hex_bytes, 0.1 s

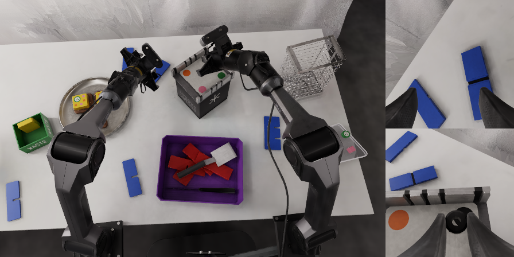R 33 710 534, -48 66 58, 77 1 63, 20. L -180 778 560, 12 65 75, 61 55 -57, 60. Camera 906, -2 93 38, 100 2 0

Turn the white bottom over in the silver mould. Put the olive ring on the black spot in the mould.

800800800800800800DB081880C88C78B7C56F3658
